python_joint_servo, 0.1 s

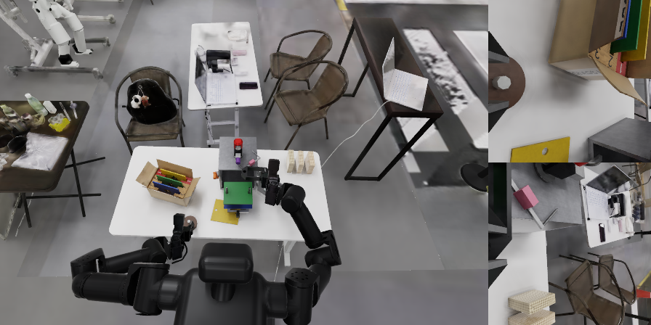R joints -39 -30 26 -111 -88 53 -66, 582 -147 279, 83 5 -55, 3 -100 -4, 27. L joints -12 74 -60 -131 74 0 55, 366 245 76, 76 0 -65, 0 -100 0, 40. Camera -106 -48 1380, 56 2 -83, 6 -100 2
right.servo_j([-0.688, -0.525, 0.458, -1.929, -1.536, 0.922, -1.152])
right.gripper.move(0.027)
left.servo_j([-0.215, 1.292, -1.048, -2.292, 1.300, -0.007, 0.963])
left.gripper.move(0.040)

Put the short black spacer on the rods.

right.servo_j([-0.666, -0.477, 0.504, -1.970, -1.520, 0.910, -1.207])
right.gripper.move(0.000)
